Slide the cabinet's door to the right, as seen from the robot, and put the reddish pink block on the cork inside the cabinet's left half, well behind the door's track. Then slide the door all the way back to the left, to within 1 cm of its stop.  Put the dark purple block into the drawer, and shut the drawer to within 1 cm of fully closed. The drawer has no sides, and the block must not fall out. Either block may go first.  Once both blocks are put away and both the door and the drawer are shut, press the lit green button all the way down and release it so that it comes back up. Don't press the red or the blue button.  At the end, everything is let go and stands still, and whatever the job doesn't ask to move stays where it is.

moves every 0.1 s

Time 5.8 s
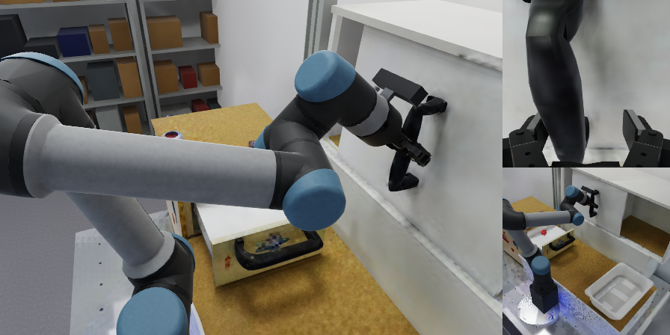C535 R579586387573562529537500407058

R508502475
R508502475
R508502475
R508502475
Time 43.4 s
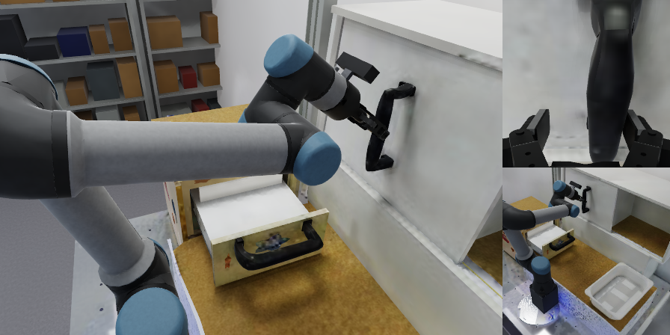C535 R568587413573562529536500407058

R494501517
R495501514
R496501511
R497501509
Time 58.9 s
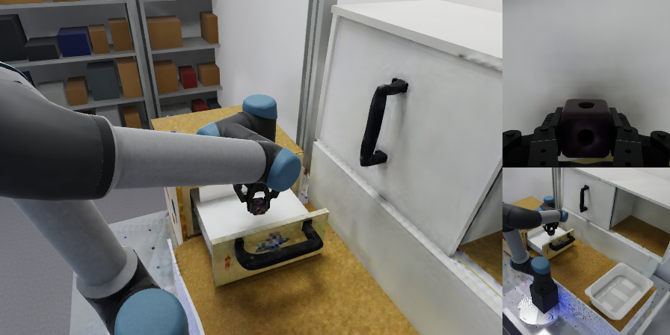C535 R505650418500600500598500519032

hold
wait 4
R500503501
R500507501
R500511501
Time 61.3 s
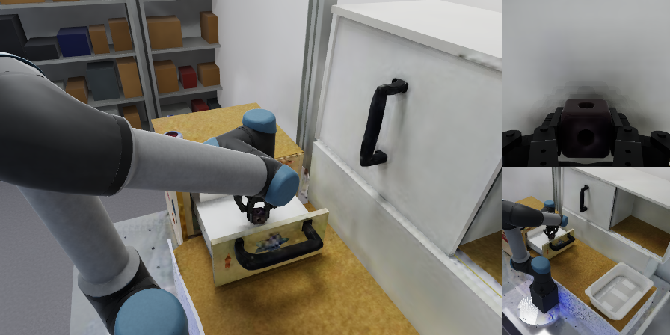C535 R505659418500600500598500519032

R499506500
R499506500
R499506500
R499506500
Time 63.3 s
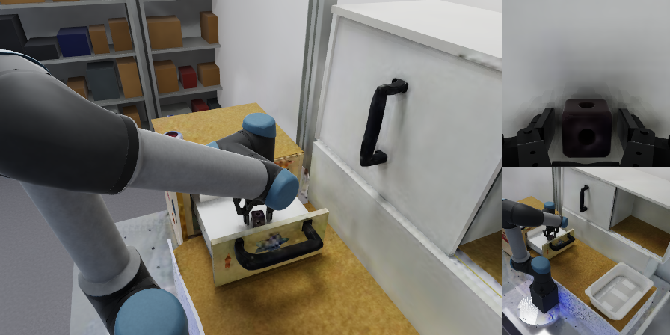C535 R504661418500600500598500519054

R500487500500500500508
R500482500
R501477500
R501474501
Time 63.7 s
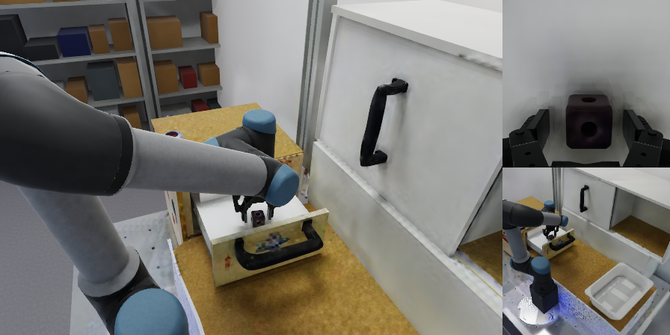C535 R504659418500600500598500519058

R502473501
R502476501
R502475501
R502475501
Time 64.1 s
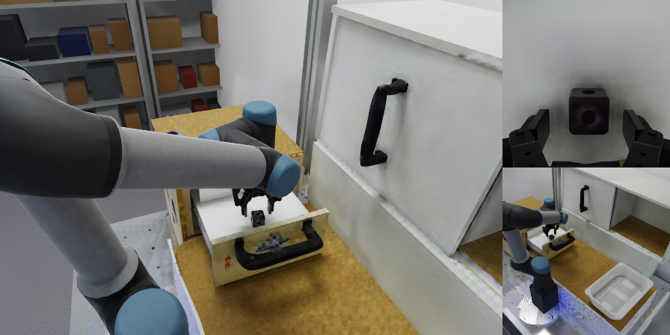C535 R504653418500600500598501519058

R502474501
R502473501
R502472501
R502471501
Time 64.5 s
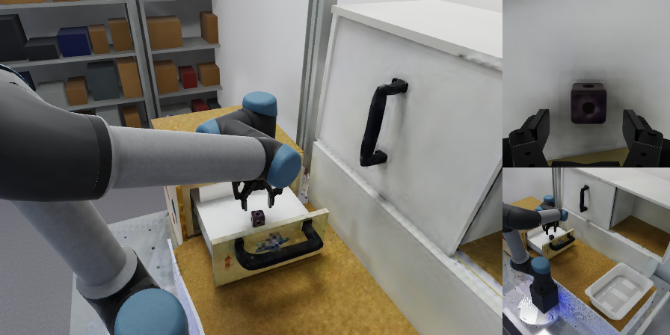C535 R504648418500600500598501519058

R501475501
R501481501
R501487501
R501491501
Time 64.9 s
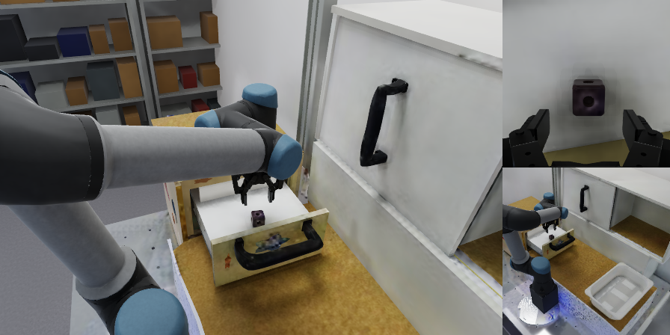C535 R504644418500600500598501519058

R502494501
R502496501
R501497500
hold
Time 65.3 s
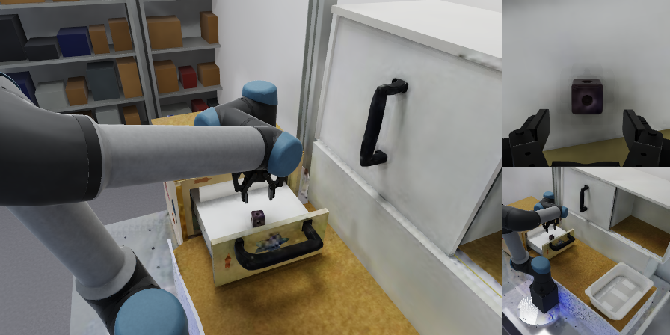C535 R504642418500600500598500519058

hold
hold
hold
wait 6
R502501495502499501460
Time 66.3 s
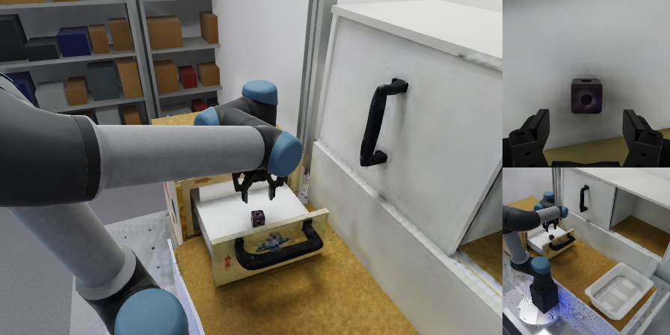C535 R504642418500600500598500519058

R504501489505498502460
R506501484507497502460
R507500481509496503490
R508500480510496503460
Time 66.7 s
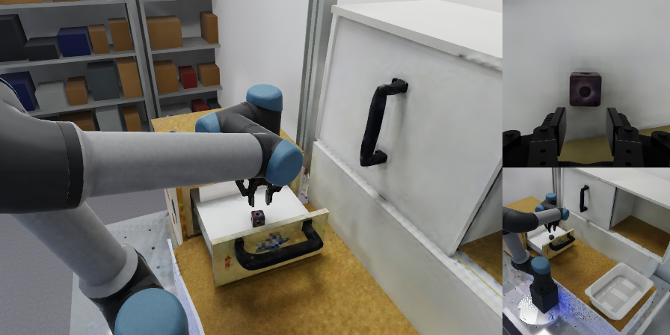C535 R506642415498600505598501522026

R508499479511496503467
R508499478511496503481
R508499478511495503482
R508499478511495503490
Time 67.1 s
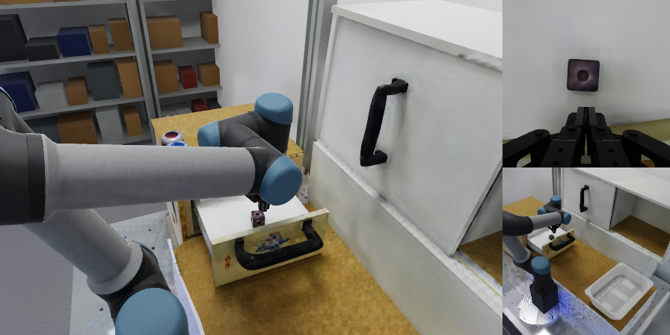C535 R508642409495599514597501525002

R508499478511495503500
R506499483508497502500
R506499483508497502500
R506499483508497502500
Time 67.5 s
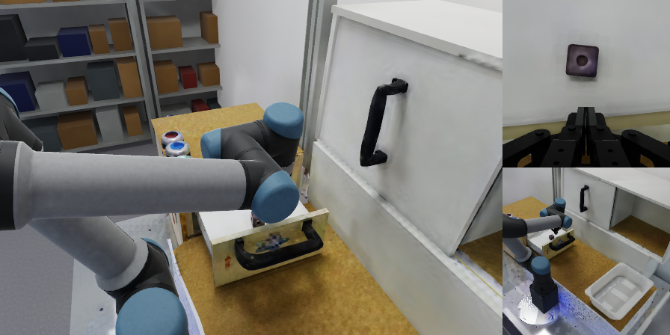C535 R510642405493597521596501528001

R506500481509496503499
R507500479510496503499
R507500478510495503499
R508500478510495503499
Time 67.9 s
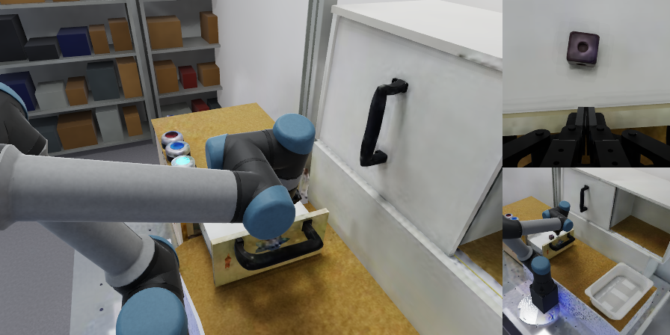C535 R512642400489595529595501532001

R508501478510495503499
R506501483508497502499
R505505485507497502499
R504508486507498502499
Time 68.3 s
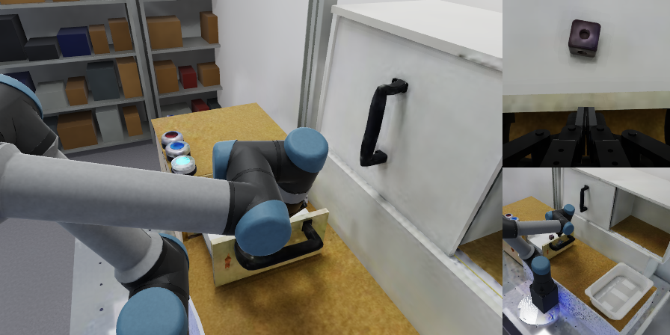C535 R514642395486593535594500535001

R503513488506498502499
R503517490505498502499
R502515493503499501499
R501517495
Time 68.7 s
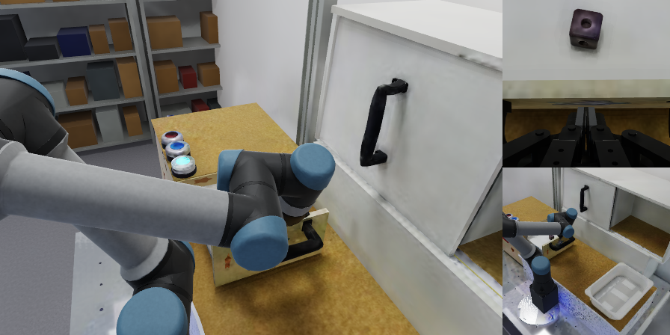C535 R514646393485591539593500537001

R501518497
R500518499
R499518500
R498515504
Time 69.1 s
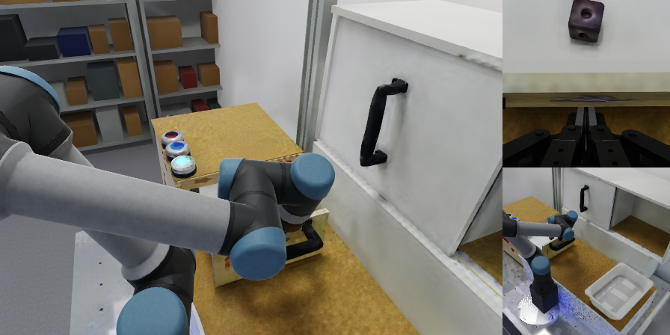C535 R515650392485591539593500537001

R496512508
R494508513
R493505517
R491503520
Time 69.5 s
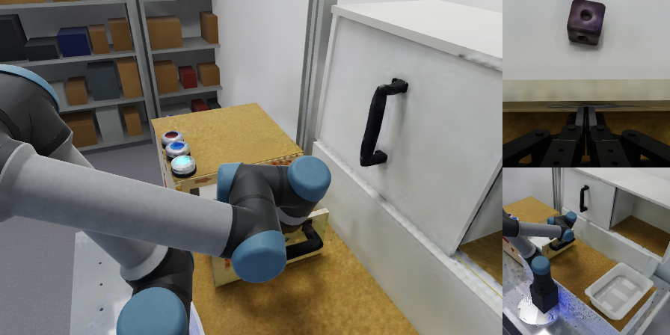C535 R514652395485591539593500537001

R491501522
R490501523
R490500524
R489500524
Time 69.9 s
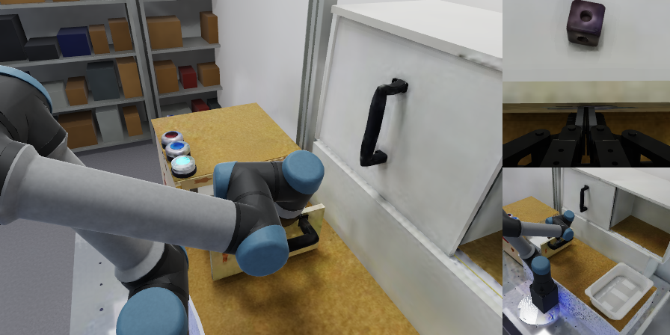C535 R512652400485591539593500537001

R492500519
R492500519
R492500520
R491499521
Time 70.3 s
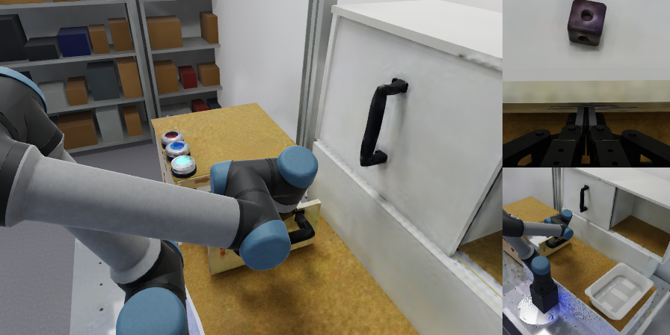C535 R510653404485591539593500536001

R491499523
R491498524
R491498524
R491498525
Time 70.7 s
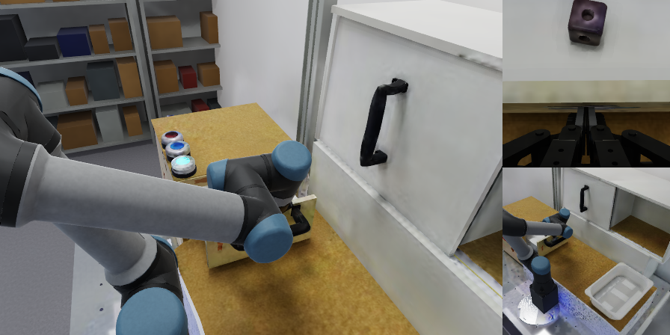C535 R507653410485591539593500536001

R493498520
R493498520
R493498520
R492498522
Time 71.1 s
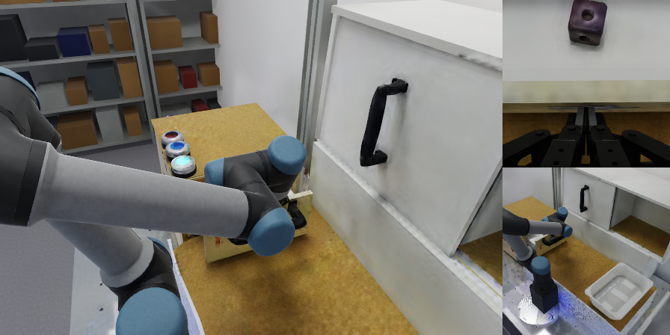C535 R505653414484591539593500536001

R492498523
R491498524
R491498524
R491498525
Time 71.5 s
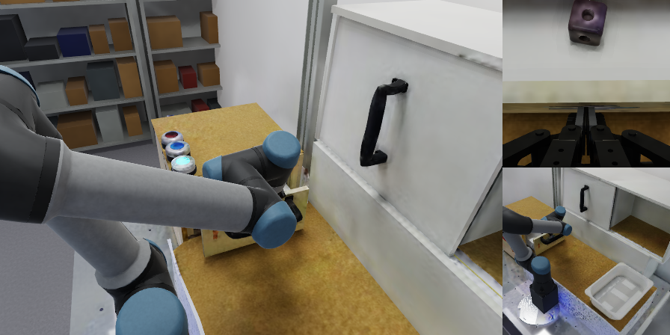C535 R504653419484591539593500536001

R493498519
R493498520
R493498520
R493498522
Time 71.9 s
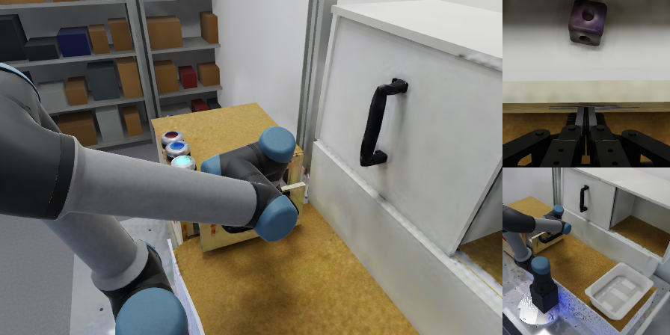C535 R502653423484591539593500536001

R492498523
R492498524
R492498524
R492498525
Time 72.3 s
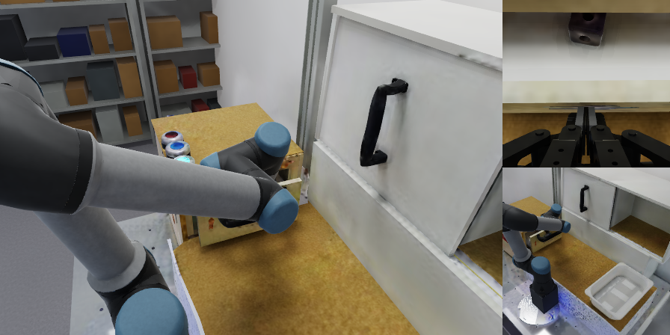C535 R499653429484591539593500537001

R494498519
R493498520
R493498520
R493498522
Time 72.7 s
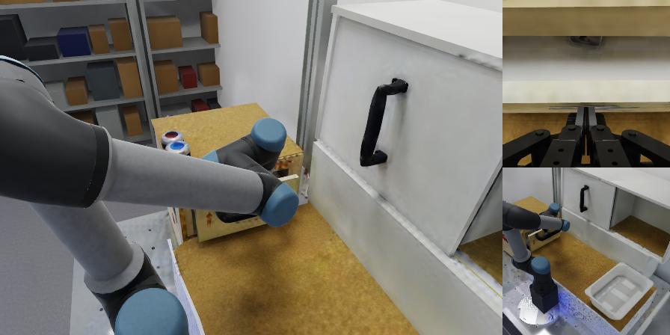C535 R497653434484591539593500537001

R492498523
R492498524
R491498525
R491498525
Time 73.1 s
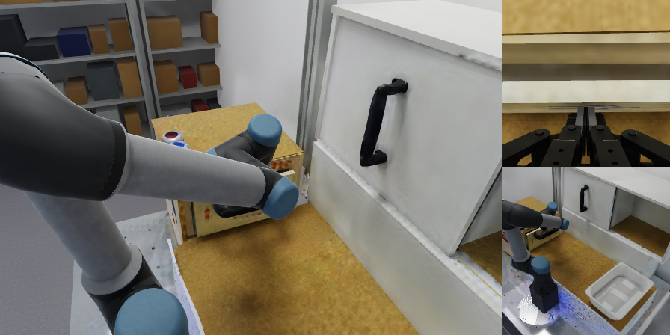C535 R495653439484591539593500537001

R493498520
R495498517
R496498514
R497498512
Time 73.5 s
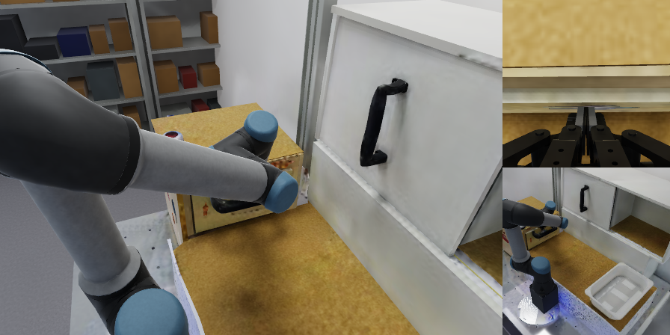C535 R494653443484591539593500537001

R497498510
R498498508
R499498507
R499498506
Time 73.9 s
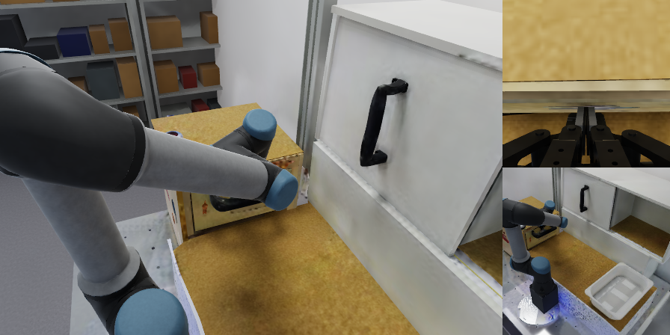C535 R493653444484591539593500537001

R499498505
R501496501
R503493497
R504490494
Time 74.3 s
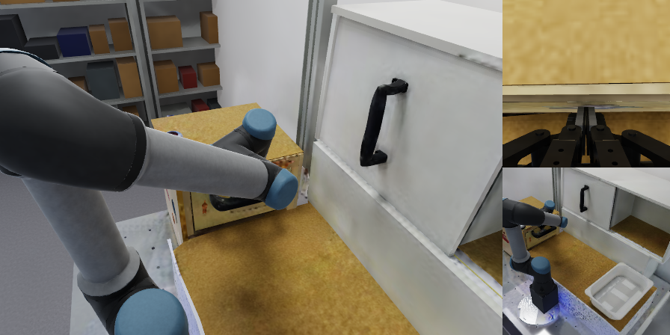C535 R493652444484591539593500537001

R504488492
R504485492
R504483493
R504479494
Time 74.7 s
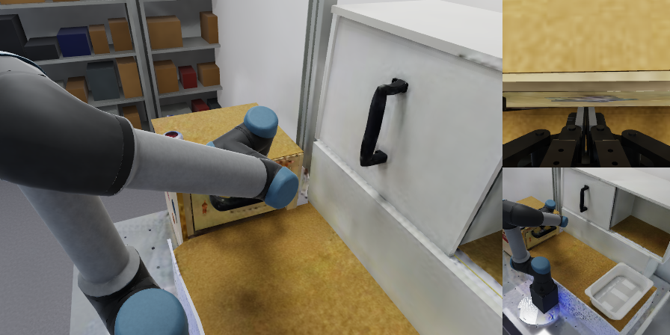C535 R494650442484591539593500537001

R504477495
R503475496
R503474496
R503473496
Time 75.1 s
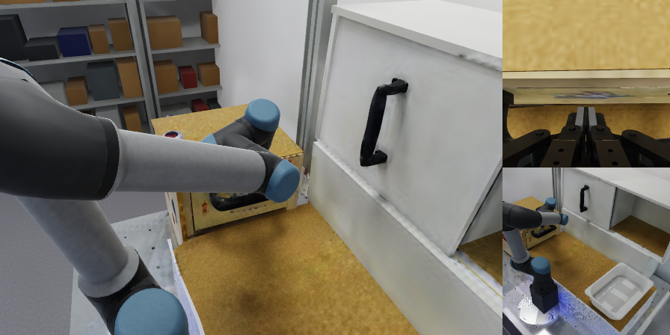C535 R494645441484591539593500537001

R503473496
R503476497
R502476497
R502476497
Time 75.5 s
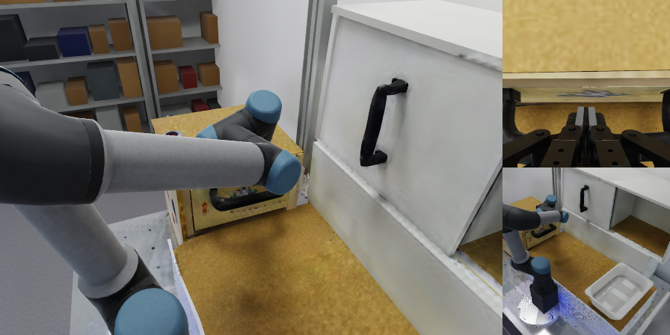C535 R495639440484591539593500537001

R502475496
R503474496
R503473496
R503473496
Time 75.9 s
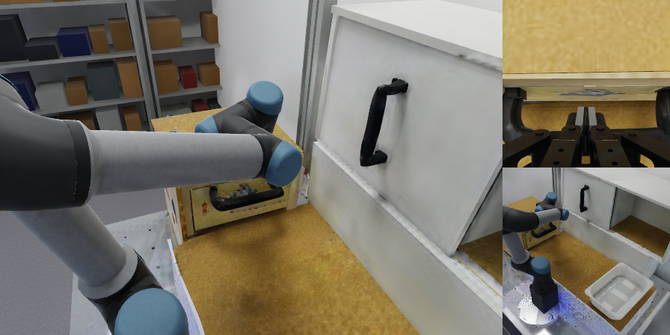C535 R495634439484591539593500537001

R502477497
R502482498
R501488499
R501492500
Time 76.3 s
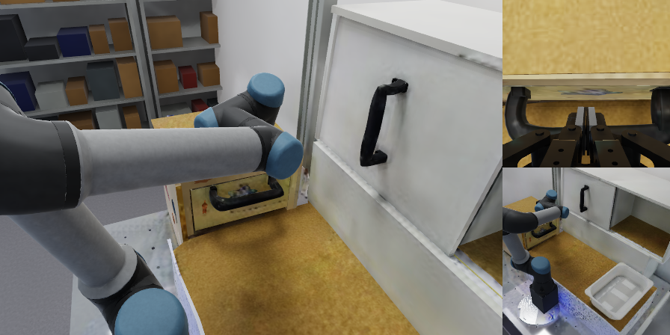C535 R496630438484591539593500537001

R501495500
R501496500
R501496501
R501497501
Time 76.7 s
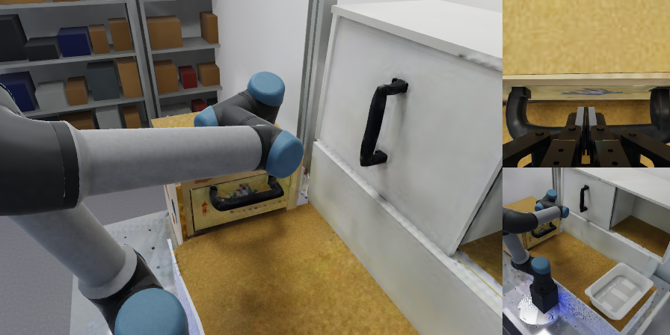C535 R496629438484591539593500537001

R500498501
hold
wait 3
R495500501498500501499
R482497505494500501499
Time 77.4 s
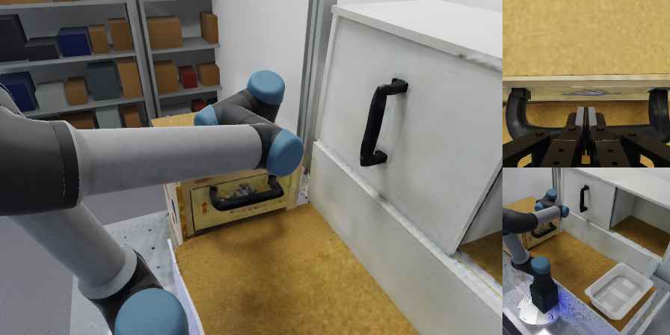C535 R496628438484591539593500537001

R462493510488501502499
R441489514481502501499
R422483515475504498499
R408478513472505495499
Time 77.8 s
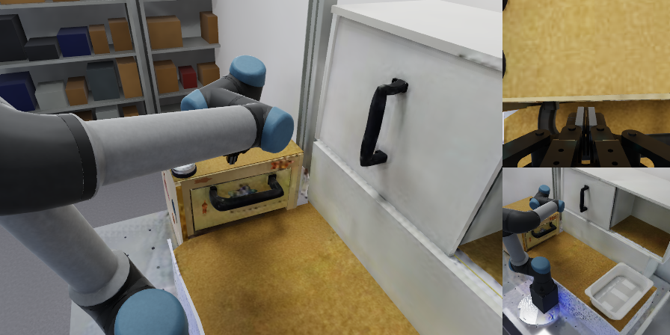C535 R483626441484595527594506535001

R402474510472505490499
R404472505475505487499
R415473501480504486499
R434478499485503487499
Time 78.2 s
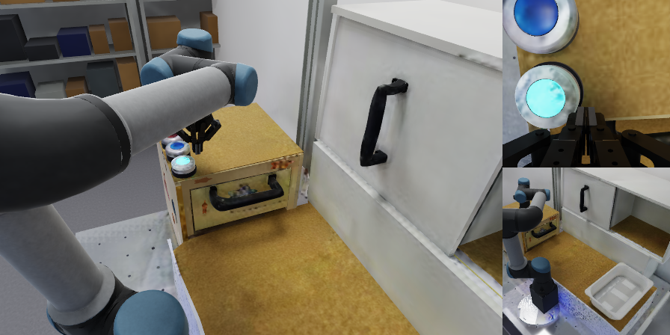C535 R461619443493600506595505530001

R456485498491502491499
R474492499495501494499
R487496499497500497499
R494499500
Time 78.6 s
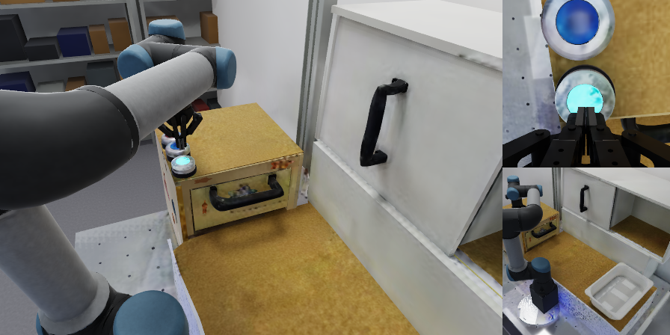C535 R452616443499600501596500528001

R498501500
hold
hold
hold
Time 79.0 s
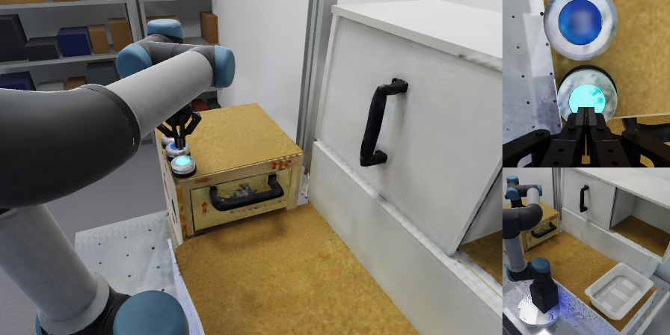C535 R452616443500600500596500529001

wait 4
R500504500
R500508500
R500511500
R500514500
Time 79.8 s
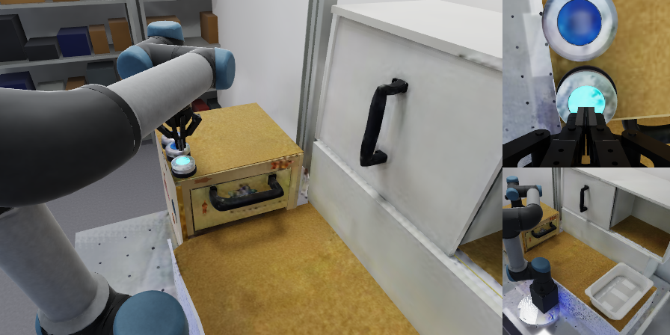C535 R452617443500600500596500529001

R500514499
R500514499
R500514499
R500513499
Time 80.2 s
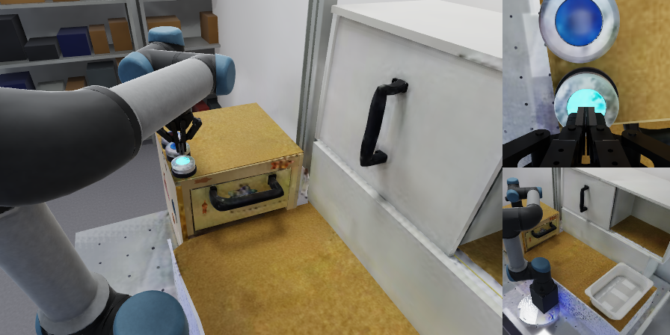C535 R452620443500600500596500529001

R500512499
R500511499
R500510499
R500509499
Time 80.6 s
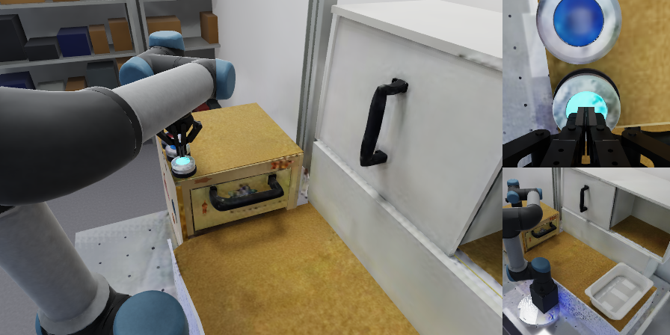C535 R452623443500600500596500529001

R500508499
R500508499
R500507500
R500507500
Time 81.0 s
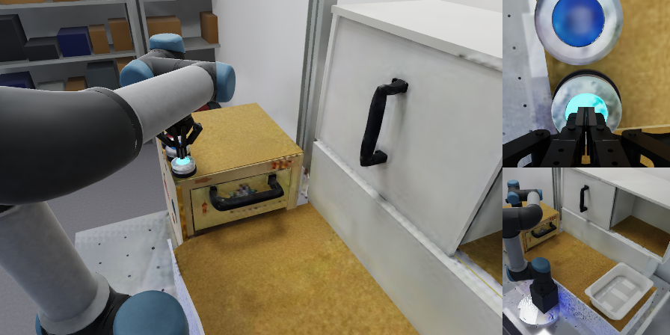C535 R452624443500600500596500529001

R500507500
R500507499
R500507499
R500506499
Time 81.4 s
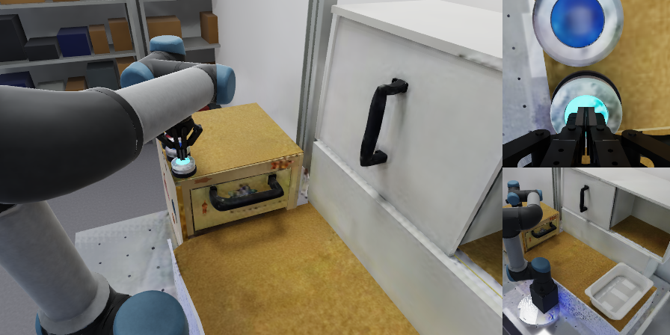C535 R452625443500600500596500529001

R500506499
R500506499
R500506499
R500506499
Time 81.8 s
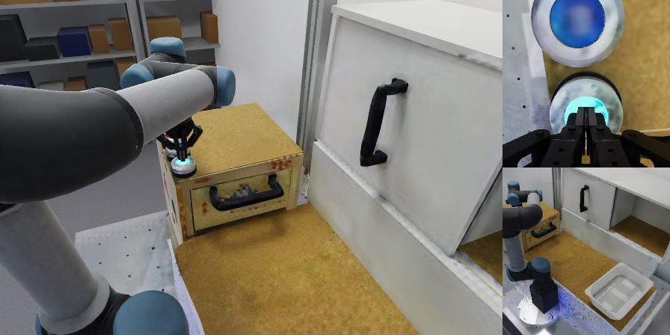C535 R452626443500600500596500529001

R500506499
R500505499
R500505499
R500505499
R500505499
R500505499
R500505499
R500505499
R500505499
R500505499
R500505499
R500505499
R500505499
R500505499
R500499499500500500540
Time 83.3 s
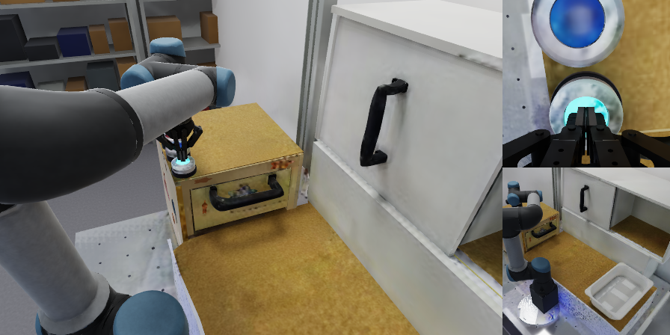C535 R452626443500600500596500529001

R500493499500500500540
R500487499500500500540
R500481499500500500540
R500477499500500500540
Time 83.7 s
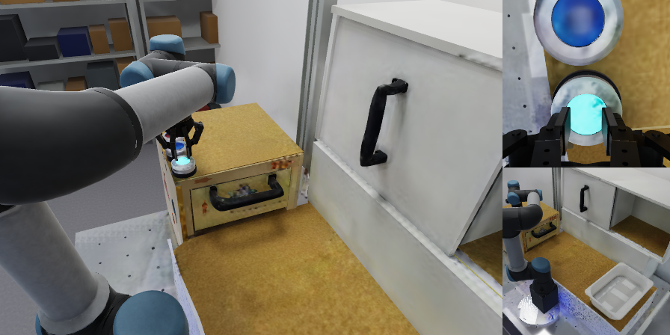C535 R452624443500600500596500529033

R500475500500500500540
R500479500500500500540
R500478500500500500540
R500478500500500500536
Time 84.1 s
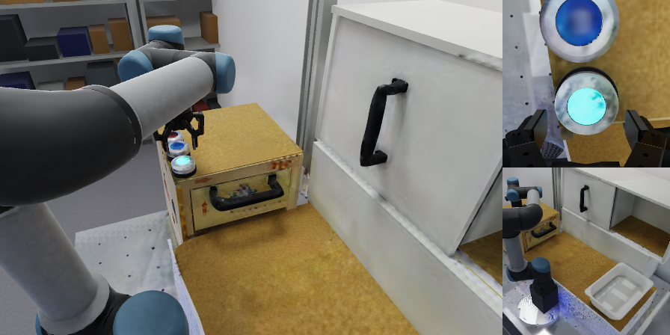C535 R452619443500600500596500529068

R500476499500500500524
R500475499500500500510
R500474499
R500473499
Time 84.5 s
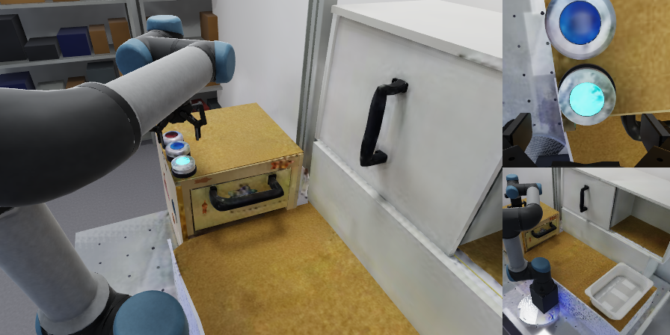C535 R452613443500600499596500529084

R500478500
R500483500
R500489500
R500493499
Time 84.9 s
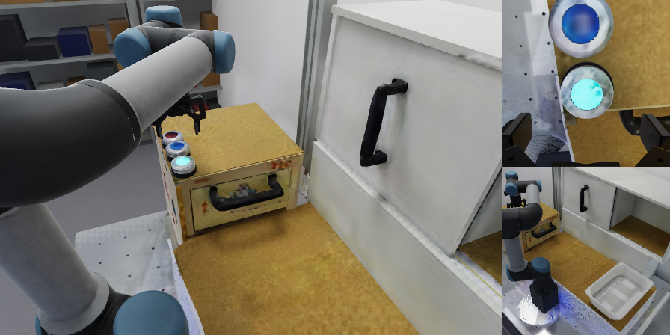C535 R452609443500600499596500529084

R500496499
R500497499
hold
hold
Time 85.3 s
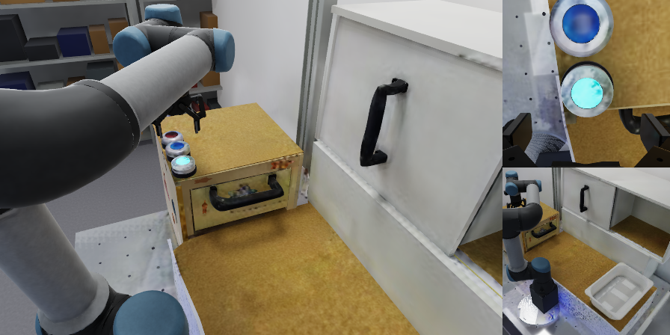C535 R452609443500600499596500529084

hold
hold
hold
hold
